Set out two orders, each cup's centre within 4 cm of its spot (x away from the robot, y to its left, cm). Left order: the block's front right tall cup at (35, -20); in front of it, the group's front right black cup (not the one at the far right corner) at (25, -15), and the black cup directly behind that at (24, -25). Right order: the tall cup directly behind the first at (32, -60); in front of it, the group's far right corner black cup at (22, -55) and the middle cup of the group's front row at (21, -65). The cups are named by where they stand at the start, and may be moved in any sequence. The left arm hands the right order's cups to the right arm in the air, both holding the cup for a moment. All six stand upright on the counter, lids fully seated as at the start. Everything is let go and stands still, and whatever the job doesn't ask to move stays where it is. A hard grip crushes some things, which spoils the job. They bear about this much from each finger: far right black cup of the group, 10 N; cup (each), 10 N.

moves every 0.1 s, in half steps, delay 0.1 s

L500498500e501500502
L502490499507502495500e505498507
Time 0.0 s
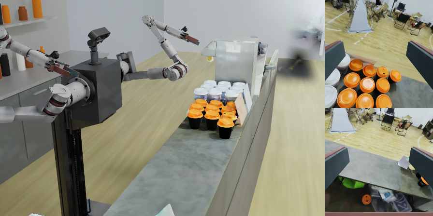C520 R417596602589535472480474405079e318625566 L554596779589536472483471406079e528630764

L502480495514504491500e506496511
L504472492519504489500e508492516
L502466489525506487500e512490521
L501460485533508484500e514488527
L501458478538508482500e515486531
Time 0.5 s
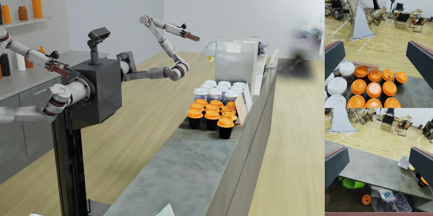C520 R417596602589535472480474405079e318625566 L554590775591532474476489404079e529629767

L501460472542510481500e515486535
L500464466549512482500e516484539
L501470461553510483500e515482541
L503480456556510484500e516482545
L505494454560512489500e514482546
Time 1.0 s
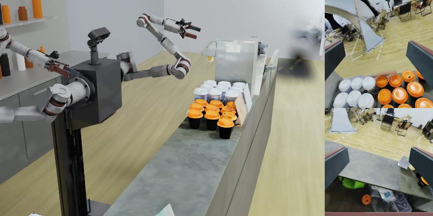C520 R417596602589535472480474405079e318625566 L553581765594527477468537413079e533625776

L508510452564512494500e514480550
L513524453565510498500e514482550
L519542457566510502500e513484553
L524558466566510506500e511484555
L526574478564510513500e511484554
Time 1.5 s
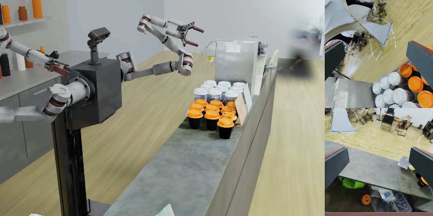C520 R417596602589535472480474405079e318625566 L556590750592537486461583461079e537620790

L528588490564506519500e509484554
L529598502562504524500e506484553
L528606518559504528500e504486554
L524612532556504533500e504490554
L519612546551500537500e504490552
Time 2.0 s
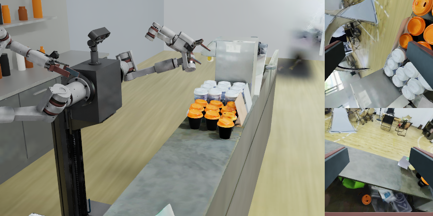C520 R417596602589535472480474405079e318625566 L563617751580559510440579514079e538616803

L511610555546498539500e501490551
L503602563540496539500e500492547
L495598570536494540500e499492545
L487590571530494542500e498494543
L482580568526492542500e497494539
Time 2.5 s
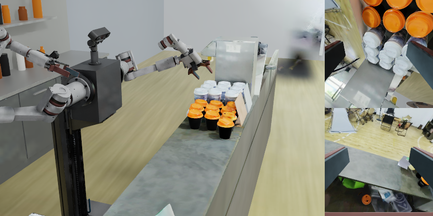C520 R417596602589535472480474405079e318625566 L563643766557574536418545535079e539614814

L478570563522490537500e498496535
L476558558517492534500e497498533
L474548552512492532500e498498530
L475538543509492526500e498498524
L480528533507494519500e498498518
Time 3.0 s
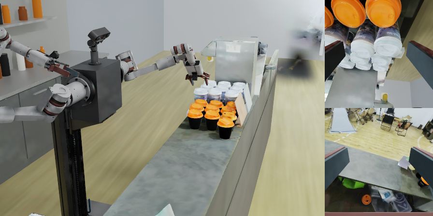C520 R417596602589535472480474405079e318625566 L556661782526580554406508534079e538613822

L485520523503496514500e499498515
L491510512502496510500e499498509
L497500503e499500503
hold
hold
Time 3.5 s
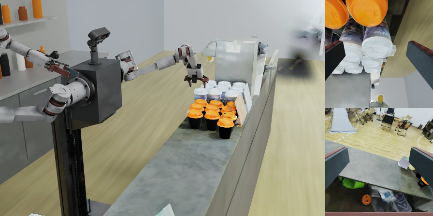C520 R417596602589535472480474405079e318625566 L554663785519580557405500531079e538613825

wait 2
L505514507498496501500
L510530516500492500500
L516556533500484500500
L521576546500476500500
L518578551500480500500
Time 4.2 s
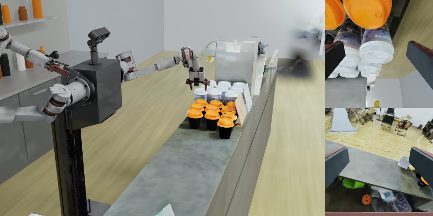C520 R417596602589535472480474405079e318625566 L556671790514581558403500523079e538618828

L513574548500488500500
L506560540501494502500
L505550537
L502538529
L500532523
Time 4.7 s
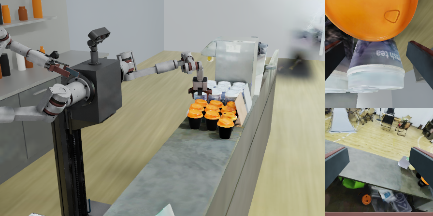C520 R417596602589535472480474405079e318625566 L559688800509581559401500514079e538628838

L502530523
L504530522
L503528520
L500524519
L500514511498500501495
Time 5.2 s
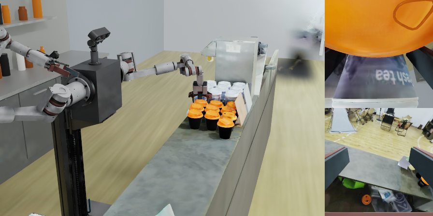C520 R417596602589535472480474405079e318625566 L560695806509581559401500514079e537632843

L499504504498500501495
L500500500500500500495
L500500500500500500495
L500500500500500500495
L500500500500500500495
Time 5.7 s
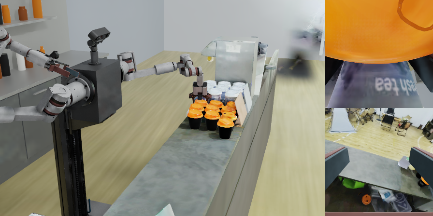C520 R417596602589535472480474405079e318625566 L560697807509581558401500514073e537633845

L500500500500500500495
L500500500500500500495
L496486499500500500507
L492472501
L489456500
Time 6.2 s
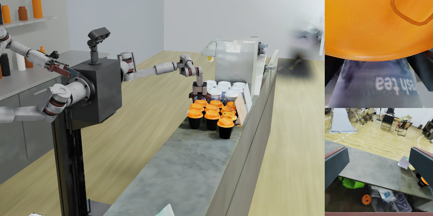C520 R417596602589535472480474405079e318625566 L559695808508580559401499515072e537631845

L485446499
L480432499
L477418500
L474408499
L474402499
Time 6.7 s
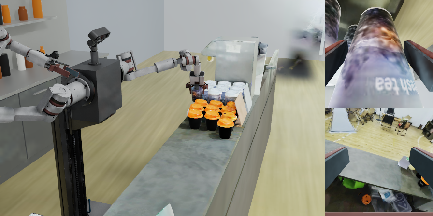C520 R417596602589535472480474405079e318625566 L553676809507580559401499514072e536624845

L482428498
L490456497
L496480499
L500494500
hold
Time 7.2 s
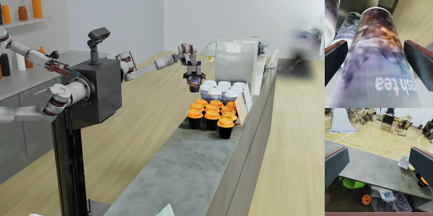C520 R417596602589535472480474405079e318625566 L550665808508580559401500514072e535617844

hold
L498500484500508500500
L499500467500516500500
L500500428500534500500
L499500396500550500500
L498500377499558498500
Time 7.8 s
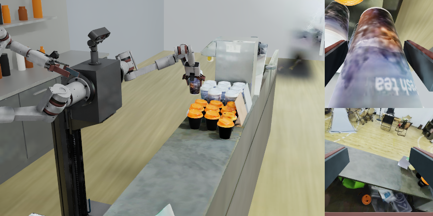C520 R417596602589535472480474405079e318625566 L550665797518581556405499532072e536615837

L497500367499562498500
L495498363500564500500
L495498363502566499500
L495500363502564499500
L495500363500564500500
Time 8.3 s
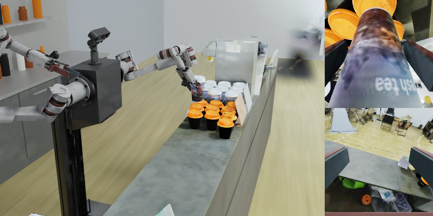C520 R417596602589535472480474405079e318625566 L550665762547581536440499580072e538612815

L495500363499564498500
L494500366499562498500e497510450
L494500364500562500500e499514456
L494502364500564500500
L495506368500562500500
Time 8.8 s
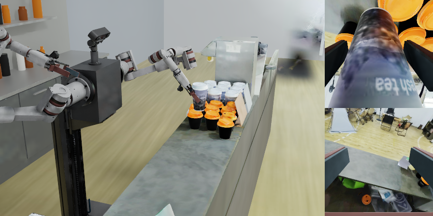C520 R417596602589535472480474405079e318625566 L549665725559580503497499600072e537613801

L495512368500562500500
L493518369500562500500
L494524370499560503500
L494530372499558503500
L496534376500558500500
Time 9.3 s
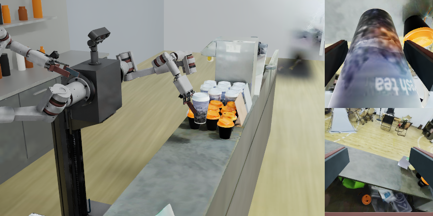C520 R417596602589535472480474405079e318625566 L547668689549581468555500584072e537619795

L496550393500550500500
L497564408500542500500
L497580437502530499500
L498588458501518502500
L497578480501510502500
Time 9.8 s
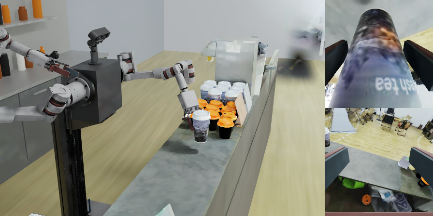C520 R417596602589535472480474405079e318625566 L546684664533581451583500556072e537631788

L500564494
L500542500
L498526501
L500512500
L500504500
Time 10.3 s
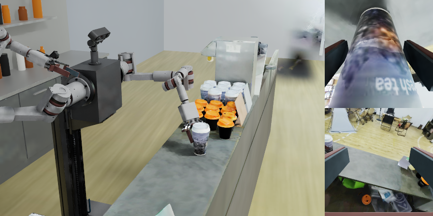C520 R417596602589535472480474405079e319625566 L546696662531581451585500553072e537639787

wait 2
R513506508503494503500 L500500500500502500514
R529512515506488506500 L500500500500500500507
R560528531510476516500 L500500500500500500505
R588540545514466522500
R609552554516460528500 L495488508
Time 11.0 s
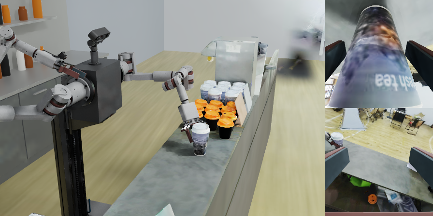C520 R430601609589544490499479402079e322619564 L546696662531581450585500553076e537638788

R619560564514456533500 L491474516
R618566568510458535500 L484458525
R614566568508464533500 L479446531
R609568573503466531500e580354520 L472420546
R609572580499468528500 L463398562
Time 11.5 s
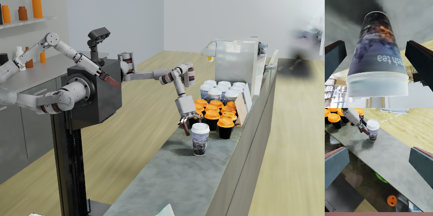C520 R458614626573564524537492408079e334599565 L541687668531581451585499552076e538633792

R603572584498470524500 L478402587499480498500
R598572588497472522500 L496418608499462498500
R593568592495476517500 L519452618497444499500
R590572597495476515500 L540478630499428498500
R581570601495480510500 L543490631502426499500
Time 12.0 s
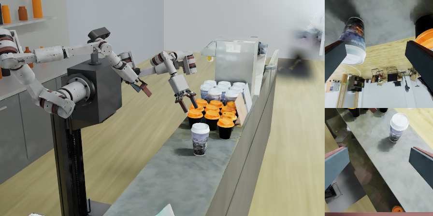C520 R485631649552577538561498421079e370569572 L540668696546581464561500579076e539619802

R578570604496482508500 L542490629500426500500
R571568604498484505500e651484548 L542490627499426498500
R571572608499486504500e647496555 L543492631502424499500
R569570609499486503500 L545496631500426500500
R566570608499486503500 L547496632500426500500
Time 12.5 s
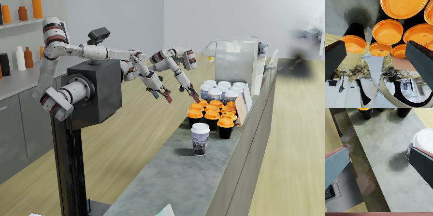C520 R506648677542579544572500431079e409563585 L552666732559581504493500600076e538614807

R567570610499486503500 L547500632500426500500
R567570610499486503500 L547504630500426500500
R568570612499486503500 L547510632501428502500
R568570612498486501500 L549512631501430502500
R561564604498486501500 L548514623500434500500
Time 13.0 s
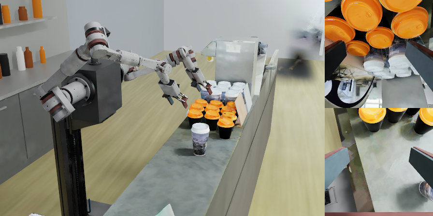C520 R525666705536580548580500440079e441570605 L565666767543580541430501572076e539615818

R550558592499488503500 L546516611500442500500
R538542565501492502500 L533514580501458502500
R521526541 L520508550501474502500
R511512517 L509504524500488500500
R504504505 L502502506
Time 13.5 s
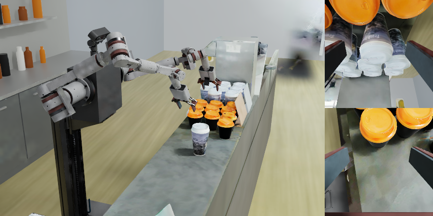C520 R536676723531581550585500447079e458581619 L574669788523581555408500538076e539619827

hold
hold
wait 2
R503512508
R505526513
R511550526
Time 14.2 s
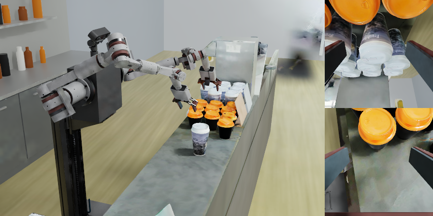C520 R536678724532580550585500447079e460583621 L574669788523581555407500538076e539619827

R517572536
R517576541
R516572539
R516558533
R514544527e524548519
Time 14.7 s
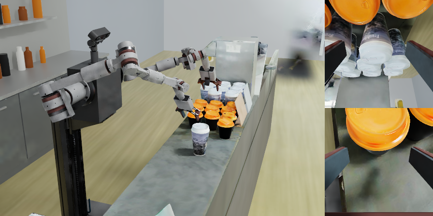C520 R541695733532581550585500447079e467593629 L574669788523581555407500538076e539619827

R513540525e523548515
R512538528
R511534524500500500495
R509528518498500501495
R505516509498500501495
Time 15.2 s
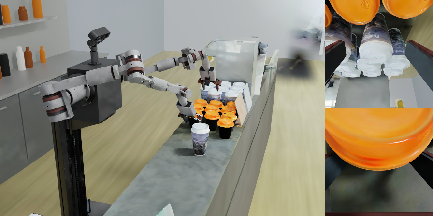C520 R545704739532581550585500447076e472603634 L574669788523581555407500538076e539619827

R501504504500500500495e504514494
R500500500500500500495e503512490
R499498503503500501495
R500500500500500500495
R500500500500500500495
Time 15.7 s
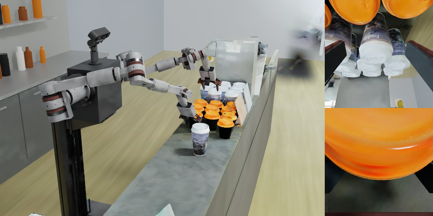C520 R545706740531581550585500447068e473606635 L574669788523581555407500538076e539619827

R500500500500500500495
R500500500500500500495
R500500500500500500495
R498486494500500500495
R494474489500500500507
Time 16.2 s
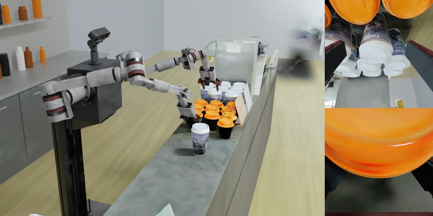C520 R545706740531581550585499447065e473605634 L574669788523581555407500538076e539619827

R487456469
R477444449
R481454454e480472444
R488468468e487488458
R495484485
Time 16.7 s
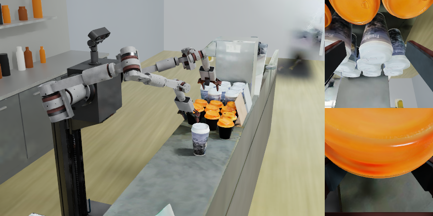C520 R541695731532581549585499447065e469598626 L574669788523581555407500538076e539619827

R499496496
hold
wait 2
R493502481
R489502464500502500500
R479504423500506500500
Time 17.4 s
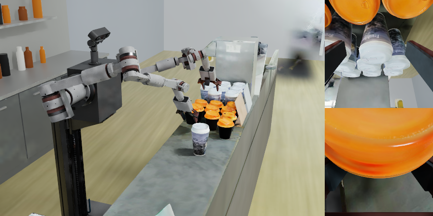C520 R539694728531581550585500447065e467596620 L574669788523581555407500538076e539619827

R465508391500508500500
R462510371500510500500
R459512364500510500500
R459512362500510500500
R460514366500510500500
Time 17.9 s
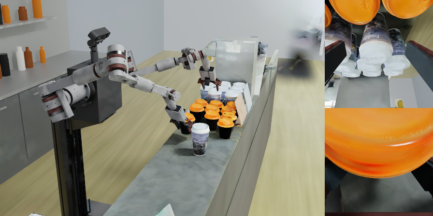C520 R530697698535581547580500441065e456591599 L574669788523581555407500538076e539619827

R472528406500508500500
R483542442
R491536476e499522479
R496526495
R500512500
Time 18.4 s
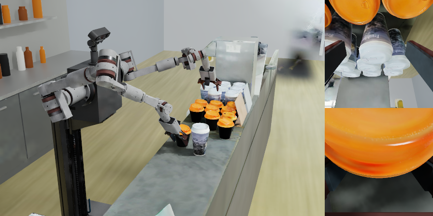C520 R524705680537581545578499437065e448592585 L574669788523581555407500538076e539619827

hold
hold
hold
R500500500500500500514
R500500500500500500513
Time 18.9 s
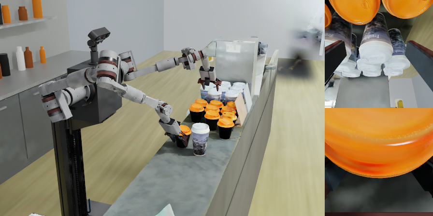C520 R524705680537581546578500437066e448593585 L574669788523581555407500538076e539619827

R500500500500500500510
hold
R494486494
R488474485
R482456474
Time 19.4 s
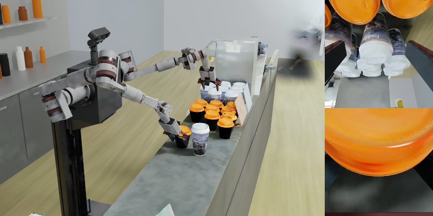C520 R524704679537581545578500437077e446592584 L574669788523581555407500538076e539619827

R476442468
R470418458
R463394450
R490400484
R518416519501504497500
